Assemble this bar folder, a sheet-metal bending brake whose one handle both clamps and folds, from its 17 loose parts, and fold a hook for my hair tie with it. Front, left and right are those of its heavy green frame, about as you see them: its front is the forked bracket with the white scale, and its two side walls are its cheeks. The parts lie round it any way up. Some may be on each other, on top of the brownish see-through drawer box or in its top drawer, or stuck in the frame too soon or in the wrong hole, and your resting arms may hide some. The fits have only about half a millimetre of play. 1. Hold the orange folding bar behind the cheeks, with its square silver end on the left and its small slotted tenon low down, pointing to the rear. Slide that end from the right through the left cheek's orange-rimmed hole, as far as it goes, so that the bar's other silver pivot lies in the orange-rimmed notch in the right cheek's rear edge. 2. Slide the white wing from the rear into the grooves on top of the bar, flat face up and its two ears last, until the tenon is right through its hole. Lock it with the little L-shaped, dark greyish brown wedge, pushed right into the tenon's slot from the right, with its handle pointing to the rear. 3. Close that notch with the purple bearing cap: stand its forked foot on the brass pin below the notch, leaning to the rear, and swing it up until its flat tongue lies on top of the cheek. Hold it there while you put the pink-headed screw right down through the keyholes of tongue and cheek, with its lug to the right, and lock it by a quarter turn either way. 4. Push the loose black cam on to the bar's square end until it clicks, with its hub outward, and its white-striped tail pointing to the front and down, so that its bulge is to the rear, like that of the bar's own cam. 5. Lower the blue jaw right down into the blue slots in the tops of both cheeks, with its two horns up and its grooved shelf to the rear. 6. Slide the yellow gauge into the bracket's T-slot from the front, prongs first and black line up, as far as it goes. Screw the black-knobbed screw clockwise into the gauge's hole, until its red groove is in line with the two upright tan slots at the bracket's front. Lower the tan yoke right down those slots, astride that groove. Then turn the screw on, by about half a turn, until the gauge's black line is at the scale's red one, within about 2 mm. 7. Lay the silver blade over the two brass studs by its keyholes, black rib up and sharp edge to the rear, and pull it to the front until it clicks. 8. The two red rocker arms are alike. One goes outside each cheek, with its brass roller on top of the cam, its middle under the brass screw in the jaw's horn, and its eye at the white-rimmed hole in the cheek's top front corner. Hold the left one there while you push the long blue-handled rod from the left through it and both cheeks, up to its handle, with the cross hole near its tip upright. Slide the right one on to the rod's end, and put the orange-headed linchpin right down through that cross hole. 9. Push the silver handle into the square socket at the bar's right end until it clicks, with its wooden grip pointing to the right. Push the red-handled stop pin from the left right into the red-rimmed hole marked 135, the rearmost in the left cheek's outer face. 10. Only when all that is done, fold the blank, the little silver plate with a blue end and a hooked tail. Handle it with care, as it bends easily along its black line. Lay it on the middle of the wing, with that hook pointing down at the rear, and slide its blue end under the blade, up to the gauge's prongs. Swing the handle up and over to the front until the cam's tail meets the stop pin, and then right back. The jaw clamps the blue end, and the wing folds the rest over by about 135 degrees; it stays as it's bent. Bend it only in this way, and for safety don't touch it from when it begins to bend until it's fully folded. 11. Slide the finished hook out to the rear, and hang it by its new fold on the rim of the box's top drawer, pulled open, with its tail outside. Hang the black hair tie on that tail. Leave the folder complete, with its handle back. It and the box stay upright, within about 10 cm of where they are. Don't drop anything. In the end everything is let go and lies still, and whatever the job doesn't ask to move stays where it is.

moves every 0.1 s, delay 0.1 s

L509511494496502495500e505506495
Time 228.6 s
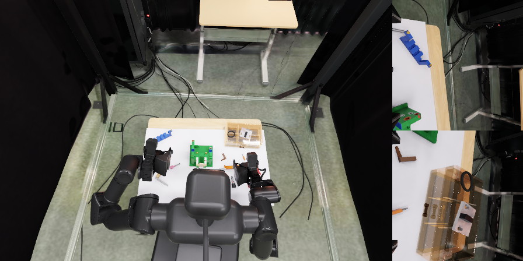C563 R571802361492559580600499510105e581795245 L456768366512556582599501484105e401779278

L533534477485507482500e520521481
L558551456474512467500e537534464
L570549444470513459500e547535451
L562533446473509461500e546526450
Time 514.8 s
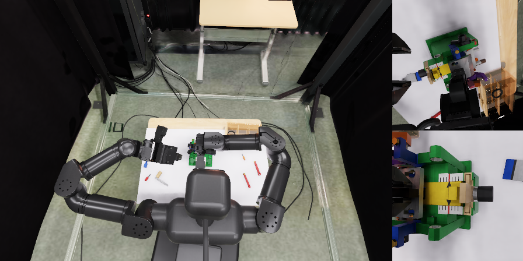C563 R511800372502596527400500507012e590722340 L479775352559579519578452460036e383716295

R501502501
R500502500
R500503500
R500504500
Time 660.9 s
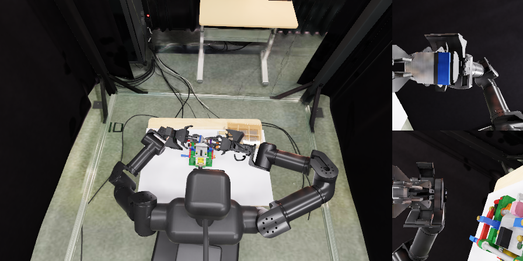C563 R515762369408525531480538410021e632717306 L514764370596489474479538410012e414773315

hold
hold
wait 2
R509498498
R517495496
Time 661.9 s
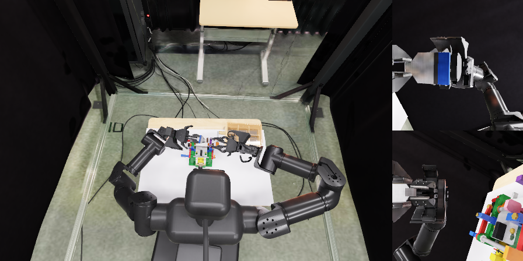C563 R523760366408525531480538410022e637719296 L514764370596489474479538410012e414773315

R519474494
R514477498
R504489501
hold
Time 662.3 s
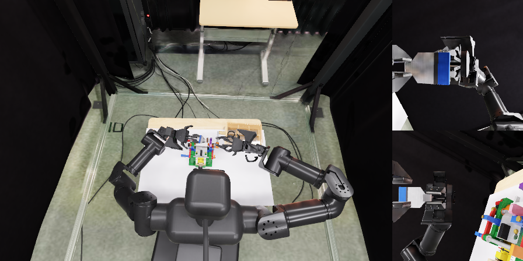C563 R528754365408525531480538410022e639719289 L514764370596489474479538410012e414773315

hold
R505505500501499498500e501500498
R517520498502497492500e502499493
R532537497503495485500e504499487
R542547496502494482500e504501485
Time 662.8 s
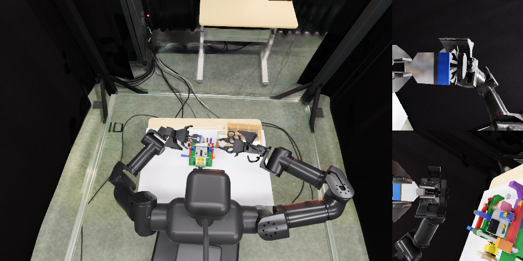C563 R532760363409532528487542410022e640719288 L514764370596489474479538410012e414773315

R542544495501495483500e504502486
R531530497500497489500e502502490
R514511500501499496500e501501496
R504502502
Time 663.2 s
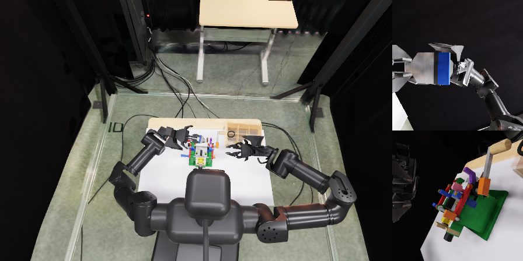C563 R545775361416549522502544410022e641720283 L514764370596489474479538410012e414773315

hold
hold
hold
L503501499503501502490e502499503
L509506499508505506490e507494512
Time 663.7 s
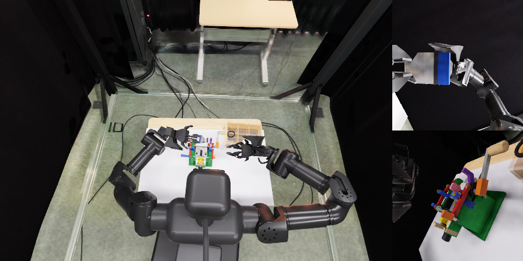C563 R545775361416549522502544410022e641719283 L514764370596490473479538410012e415772316

L517511499515509512490e514488524
L521518503521512519490e519480533
L519522508526514525490e524471539
L513525516530515531490e527463541
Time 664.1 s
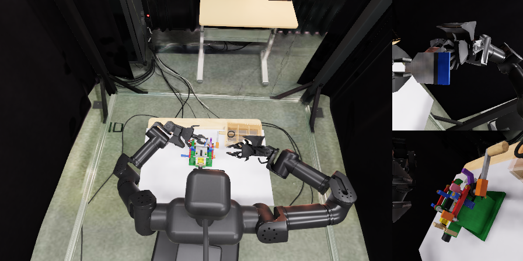C563 R545775361416549522502544410022e641719283 L521772370588525460453553430012e422764327

L504524526531515534490e529456539
L493517535530513535490e529452535
L482510542529509535490e526451528
L477500542525506532490e522455520
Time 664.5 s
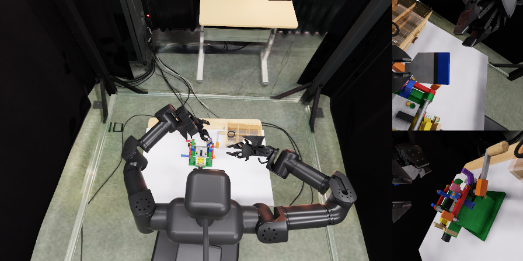C563 R545775361416549522502544410022e641719283 L520780381559573466420546461012e431750339

L478494535519504525490e518464514
L486494523511502515490e512478508
L493498510504501506490e505491503
L498501502
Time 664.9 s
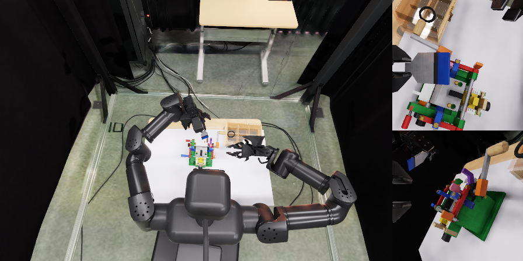C563 R545775361416549522502544410022e641719283 L513778393533593483407528475012e438738345

hold
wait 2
L503507501503501503490e502498501
L508526506509503508490e508495503
L511546510516508513490e516491504
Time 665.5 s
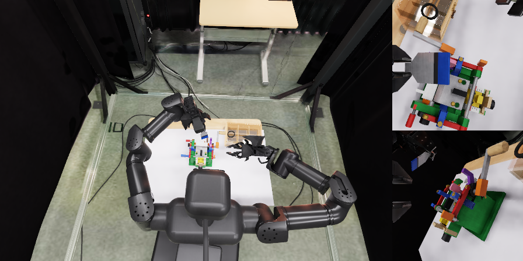C563 R545775361416549522502544410022e641719283 L514781394530595487406526477012e439736345

L506558513521513518490e520489505
L496558516521516519490e520487504
L490547514518516517490e517488503
L487530511511510512490e510492502
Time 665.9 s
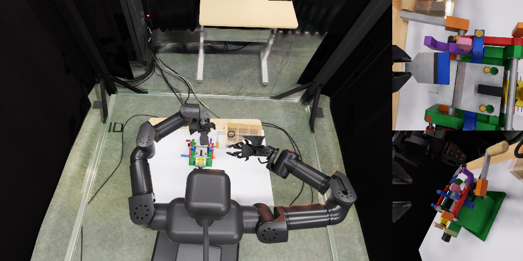C563 R545775361416549522502544410022e641719283 L516802400508599511400508500012e446733347

L493512504504504505490e504497501
L498502502
hold
hold
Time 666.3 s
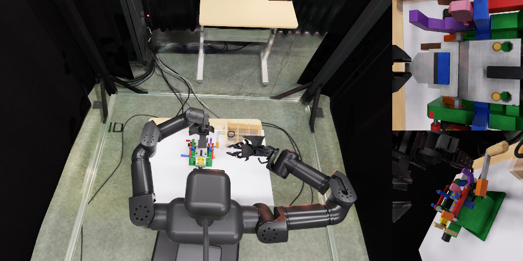C563 R545775361416549522502544410022e641719283 L514808402502598517400501506012e448731347

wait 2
L500501499
L500502499
L500503499
L499504499499500501490
L499504499
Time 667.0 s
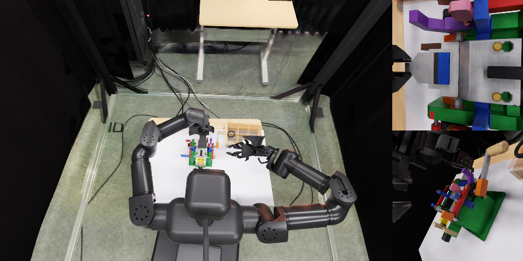C563 R545775361416549522502544410022e641719283 L514808402502598518400501507012e448731347

L500503498
L500504497
L500505497498499500490
L499505498
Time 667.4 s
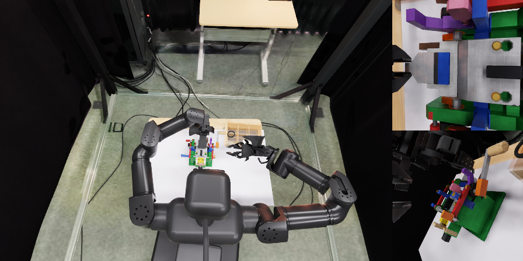C563 R545775361416549522502544410022e641719283 L514809401501599517400500507012e449731347

L499503498
L500504497
L500504498e499508499
L499504499e499508499
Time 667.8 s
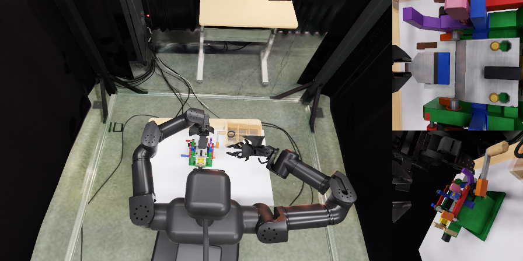C563 R545775361416549522502544410022e641719283 L514810401501599516400500506012e449732347

L500503498
L500503499
L500502500
hold
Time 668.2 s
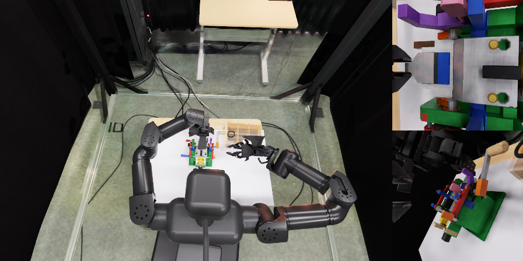C563 R545775361416549522502544410022e641719283 L513811401501599516400500506012e449734347

hold
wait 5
L500501498
L500501497
L499501497
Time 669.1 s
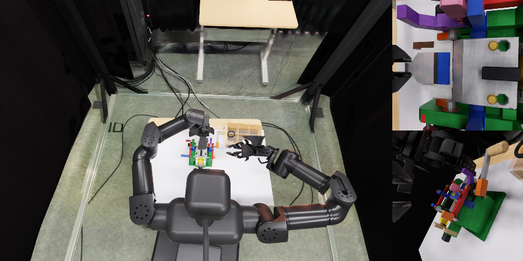C563 R545775361416549522502544410022e641719283 L514811400502599516400501506012e449734347

L498501498
L498501498
L498501498
L498501498
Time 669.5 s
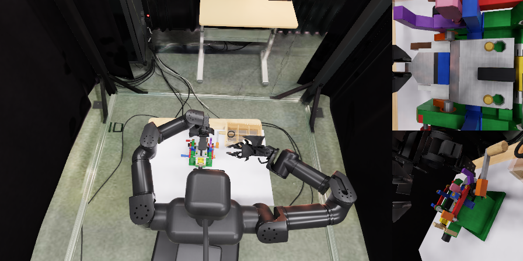C563 R545775361416549522502544410022e641719283 L514811399502599516400501506012e448734347

L498501498
L498501497
L499501497
L499501497
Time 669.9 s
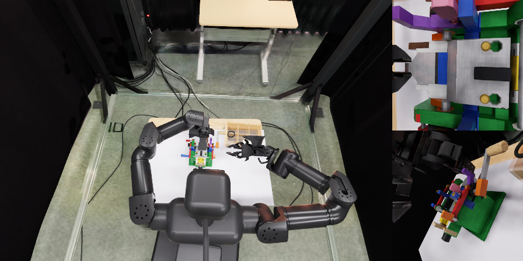C563 R545775361416549522502544410022e641719283 L514811398501599516400500506012e447734346

L498501497
L498500497
L498500497
L499501497e498506499
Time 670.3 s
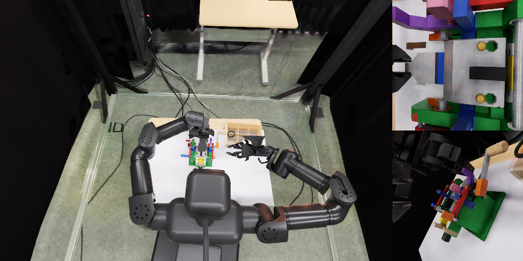C563 R545775361416549522502544410022e641719283 L514811397501599516400500506013e446735346

L499501497e498506499
L499500497
L498500497
L498500497
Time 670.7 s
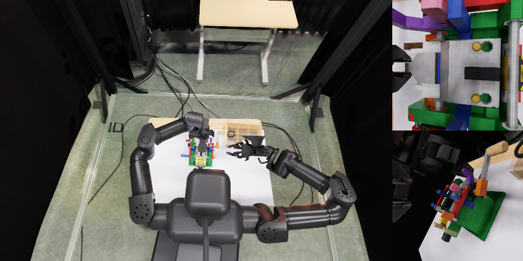C563 R545775361416549522502544410022e641719283 L514811396501599516400500506013e445736346

L499501497
L499500497
L499500498
L498500498
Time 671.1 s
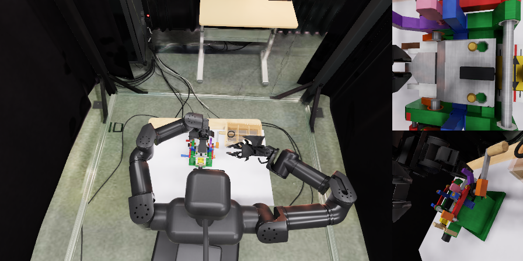C563 R545775361416549522502544410022e641719283 L513811395501599516400500506013e444736346

L498500498
hold
hold
hold
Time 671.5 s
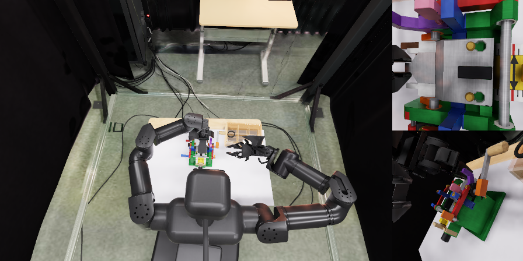C563 R545775361416549522502544410022e641719283 L513811395501599516400500506013e443736346

hold
L499501500499500500514
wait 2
L501500499500501500496
L501500499500501500495
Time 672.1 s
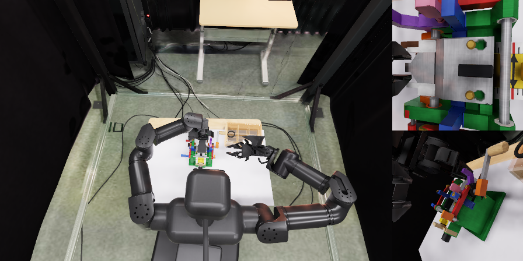C563 R545775361416549522502544410022e641719283 L513811395501599515400500506019e443736346

hold
hold
hold
hold
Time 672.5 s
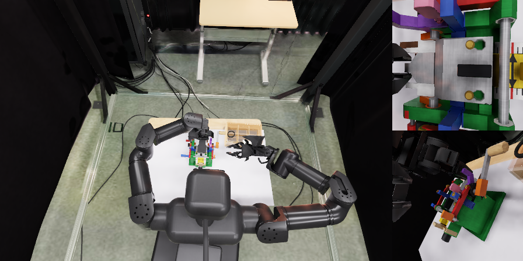C563 R545775361416549522502544410022e641719283 L513811394502599515400501507016e443735346

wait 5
L499499500
L499494499
L499489499
L499486499
L499485499
L499491500
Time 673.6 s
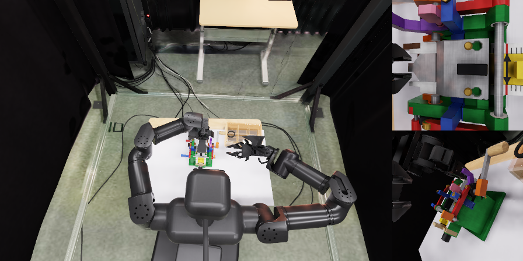C563 R545775361416549522502544410022e641719283 L513807394501599515400500508016e442734346

L500496501
hold
hold
L496498500497498496500e493502498
L485492499491496487500e475506494
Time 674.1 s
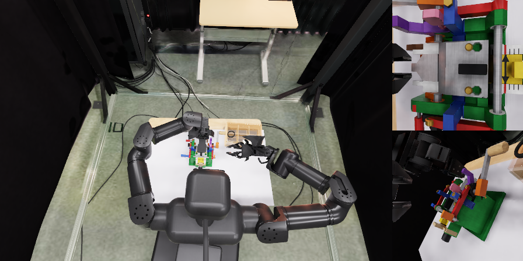C563 R545775361416549522502544410022e641719283 L513805393502599514400501507016e440734345

L471482498486494475500e455510487
L459468501485492467500e443511479
L454457503489492465500e443510474
L456455503494492469500e452508473
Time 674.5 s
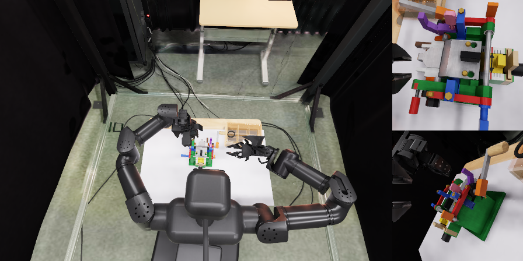C563 R545775361416549522502544410022e641719283 L501796393538592498408538496016e424737340

L468467502497495480500e469505481
L486486500499498492500e489502492
L498497500
hold
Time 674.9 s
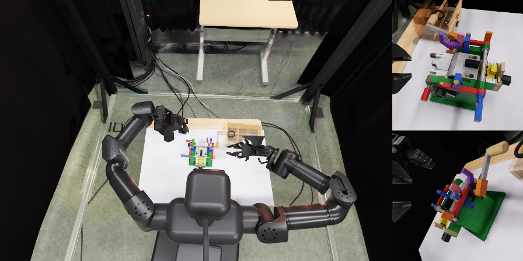C563 R545775361416549522502544410022e641719283 L490785393559581497419558489016e413738334

hold
hold
R504506508499502498500e498496506
R514520530499506494500e493488524
R522537556500510490500e484482545
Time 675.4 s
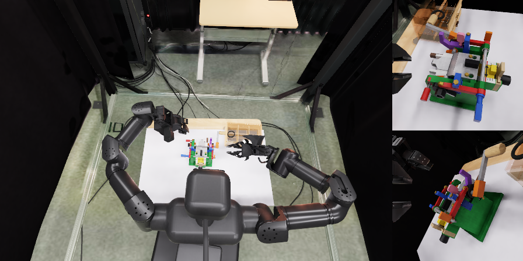C563 R547776364417551524501544410022e640718287 L490785393559581497419558489016e412738334

R520547571502511488500e474484561
R509549570503509489500e467493565
R496542558504506492500e466503557
R492529536503503496500e475507537
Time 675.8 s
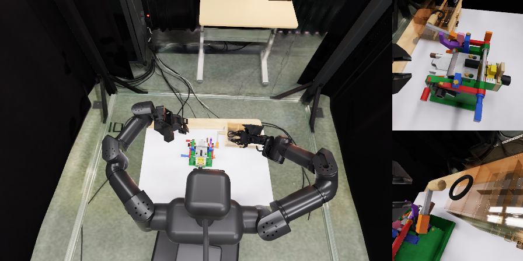C563 R553792392430560538494549413022e631713306 L490785393559581497419558489016e412738334

R495515513e489505516
R500506503
hold
hold
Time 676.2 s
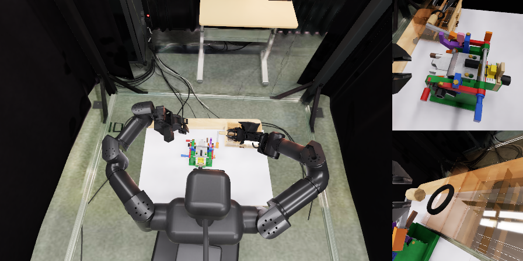C563 R551797398432561540494551414022e626714315 L490785393559581497420558489016e412738334

hold
hold
R499500499500500500516
R499500499500500500516
R500500499500500500511
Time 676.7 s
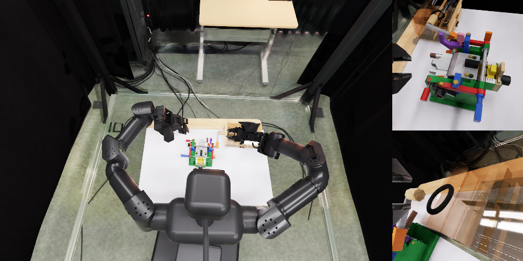C563 R551797398432561540494550414034e625714315 L490785393559581497420558489016e412738334

hold
hold
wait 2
R494505504
R489510507
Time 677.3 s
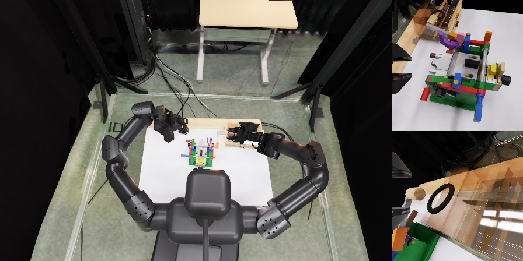C563 R551797398432561540494551414037e625715315 L490785393559581497420558489016e412738334

R487512506
R491510504
R493508504
R493506503
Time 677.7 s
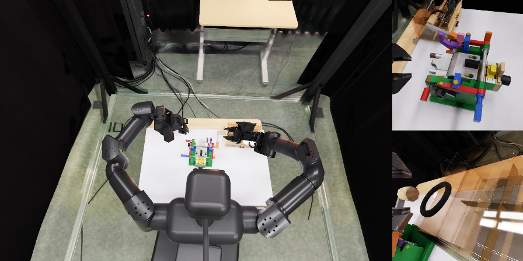C563 R547801400432561541494551414037e622716319 L490785393559581497420558489016e412738334

R494505503
R496503502
R497503502
R496504502
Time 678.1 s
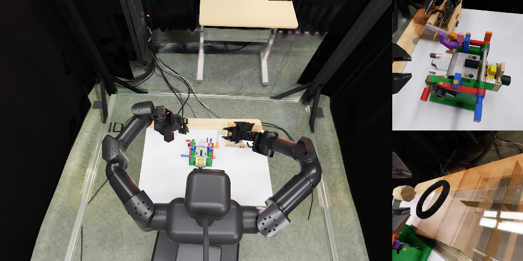C563 R545803401432561540494551414037e620717321 L490785393559581497420558489016e412738334

R495505503
R495505503
R497503502499500500495
R499501500499500500495
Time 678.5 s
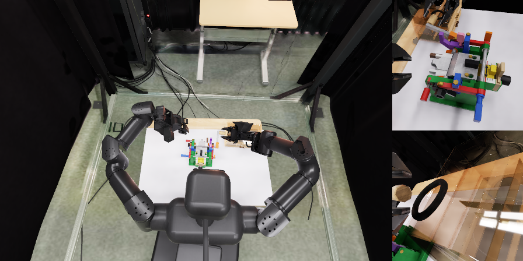C563 R544804402432561540494550414036e619718322 L490785393559581497420558489016e412738334

R499500500500500500495
R499500500500500500495
R499500500500500500495
R499500500500500500495
